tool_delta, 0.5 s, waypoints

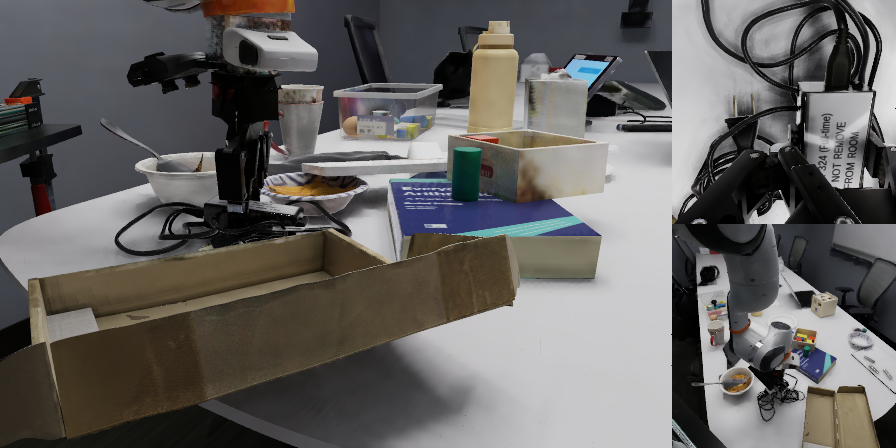R -107 189 637, -8 100 3, 14 -1 99, 46. Camera 210, 0 30 96, 100 0 0

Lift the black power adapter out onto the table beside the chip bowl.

R505501503499503501460
